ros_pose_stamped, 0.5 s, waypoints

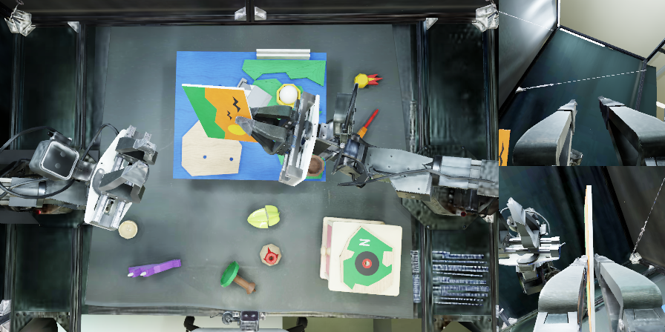R 107 6 348, 31 91 26, 90 -20 -38, 4. L 39 125 445, 25 -53 81, -90 18 39, 19. Camera 6 -14 861, 5 2 -100, 0 -100 -2
right_pose: {position: {x: 0.1069, y: 0.0057, z: 0.3478}, orientation: {x: -0.556, y: -0.249, z: -0.541, w: 0.581}}
right_gripper: {position: 0.0038}
left_pose: {position: {x: 0.0393, y: 0.1247, z: 0.4448}, orientation: {x: 0.301, y: -0.062, z: 0.566, w: 0.765}}
left_gripper: {position: 0.0193}

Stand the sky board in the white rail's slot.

right_pose: {position: {x: 0.2202, y: 0.0435, z: 0.2870}, orientation: {x: -0.690, y: -0.409, z: -0.486, w: 0.348}}
right_gripper: {position: 0.0000}
left_pose: {position: {x: 0.0388, y: 0.1230, z: 0.4445}, orientation: {x: 0.301, y: -0.063, z: 0.567, w: 0.764}}
left_gripper: {position: 0.0199}
